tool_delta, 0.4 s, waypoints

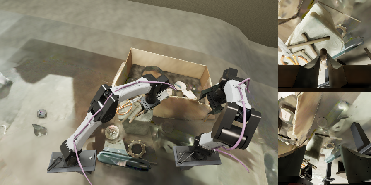R 362 774 440, 5 98 19, 32 16 -93, 86. L 36 846 447, 4 100 2, 53 -1 -85, 17. Camera 1133, 0 83 56, 100 0 0

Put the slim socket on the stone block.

R500500500500500500501 L499503507501498500483
